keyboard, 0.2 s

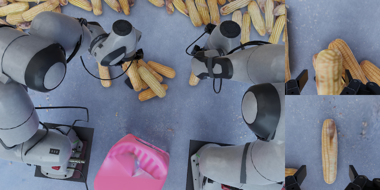R 284 1171 341, 0 100 -1, 93 0 -36, 84. L -64 1222 340, 2 100 -9, 96 0 29, 74. Camera 1304, 0 99 15, 100 0 0

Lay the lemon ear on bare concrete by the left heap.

L> f2
